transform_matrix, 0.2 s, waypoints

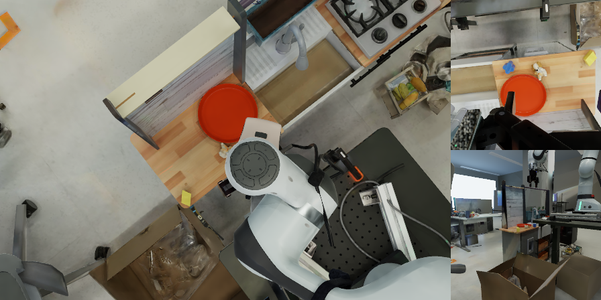R 453 129 436, -3 -4 -100, 5 100 -4, 89. Camera 464 190 1400, 6 -4 -100, -58 -82 0
matrix: -0.998 0.052 -0.031 0.453 0.053 0.998 -0.039 0.129 0.029 -0.041 -0.999 0.436; gripper: 0.089

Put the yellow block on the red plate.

matrix: -0.964 0.265 -0.034 0.509 0.266 0.964 -0.009 0.201 0.030 -0.018 -0.999 0.336
